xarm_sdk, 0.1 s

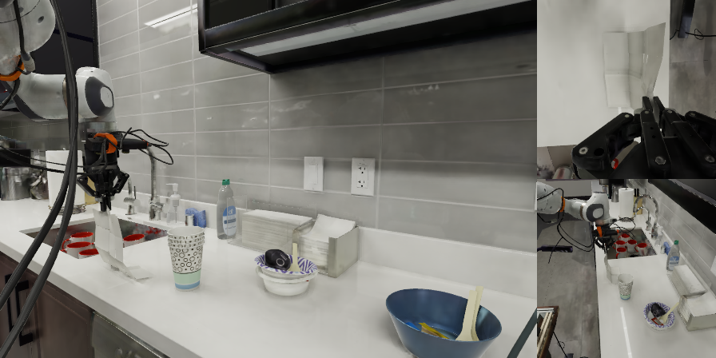R 425 429 193, 3 -2 -100, -100 -5 -3, 9. Camera 108 -441 353, 74 67 -11, 67 -74 0
arm.set_servo_cartesian([425.0, 429.1, 193.2, -178.5, -1.2, -87.0])
arm.set_gripper_position(84)

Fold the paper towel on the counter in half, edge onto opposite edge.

arm.set_servo_cartesian([438.1, 437.4, 272.0, -180.0, 0.0, -85.4])
arm.set_gripper_position(0)
